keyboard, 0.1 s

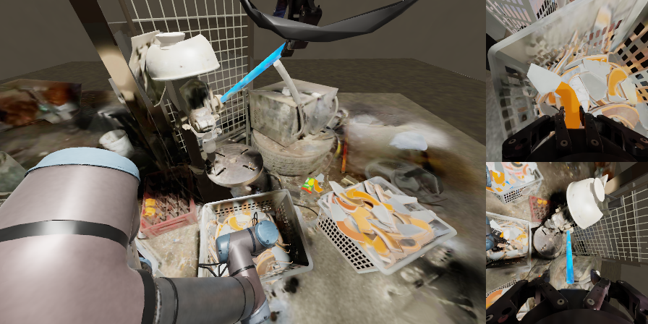R 83 42 436, -13 78 62, -13 -63 76, 87. L -14 802 227, -24 97 7, 23 -1 97, 35. Camera 1016, -2 69 72, 100 3 0

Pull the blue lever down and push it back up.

L> x35
